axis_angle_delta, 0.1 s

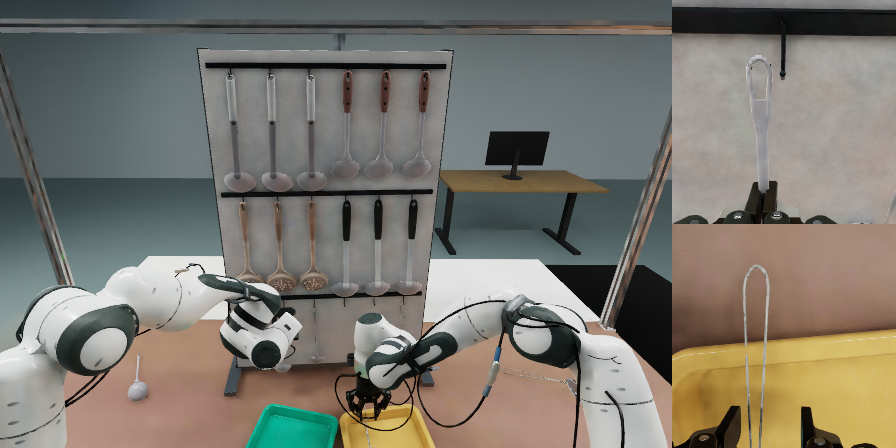R 450 -92 59, -6 -2 -100, 7 -100 1, 42. L 610 196 246, 86 6 -50, 8 -100 1, 6. Camera -394 -2 1057, 92 1 -38, 2 -100 0

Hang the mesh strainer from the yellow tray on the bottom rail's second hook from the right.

right position: 0.5 0.9 -1.1; rotation: 0.84 -0.47 0.27 0.9; gripper: 4.2
left position: 0.0 0.0 0.0; rotation: -0.10 -0.27 0.96 0.1; gripper: 0.0
